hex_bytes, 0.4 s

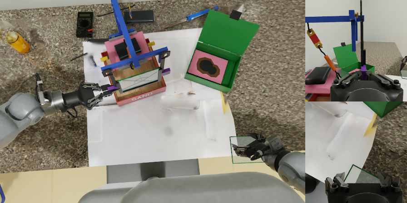R 352 1012 93, -21 91 35, 86 0 51, 82. L -119 802 246, 93 18 32, 32 0 -95, 11. Camera 1044, 0 97 24, 100 0 0

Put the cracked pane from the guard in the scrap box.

7E15FF76190F8CE9D75C27C78D8AB681673DA48FFF
